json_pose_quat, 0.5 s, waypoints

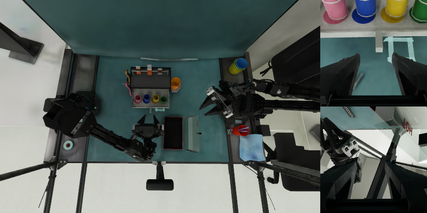R -52 -208 209, -42 69 -59, -63 -69 -36, 34. L -73 54 122, 86 0 -51, -1 -100 -1, 40. Camera -154 5 783, 21 -1 -98, 1 -100 1
{"right": {"position": [-0.052, -0.208, 0.209], "rotation": [0.306, -0.855, 0.251, 0.334], "gripper": 0.034}, "left": {"position": [-0.073, 0.054, 0.122], "rotation": [0.002, -0.868, 0.005, -0.497], "gripper": 0.040}}

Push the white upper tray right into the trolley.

{"left": {"position": [-0.071, 0.050, 0.127], "rotation": [-0.001, -0.868, -0.001, -0.497]}}
